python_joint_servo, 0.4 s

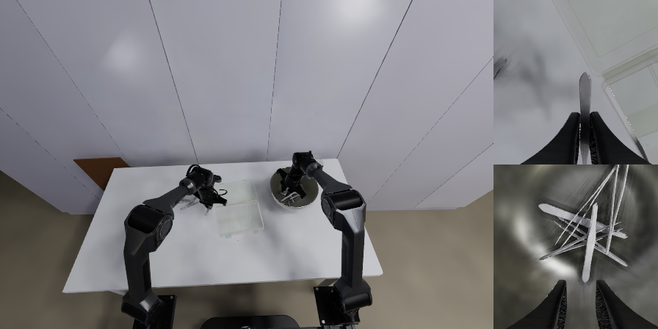R joints 10 123 -96 8 65 62, 424 -191 69, -2 16 -99, -82 -57 -8, 22. L joints -24 118 -85 1 62 -3, 367 146 77, -2 4 -100, -37 -93 -3, 6. Camera -85 -7 913, 62 -1 -78, -4 -100 -1
right.servo_j([0.183, 2.154, -1.678, 0.145, 1.143, 1.075])
right.gripper.move(0.022)
left.servo_j([-0.419, 2.062, -1.492, 0.014, 1.082, -0.056])
left.gripper.move(0.006)

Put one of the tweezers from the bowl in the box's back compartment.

right.servo_j([0.169, 2.183, -1.685, 0.180, 1.155, 1.134])
right.gripper.move(0.021)
left.servo_j([-0.526, 2.029, -1.447, -0.002, 1.061, 0.193])
left.gripper.move(0.000)
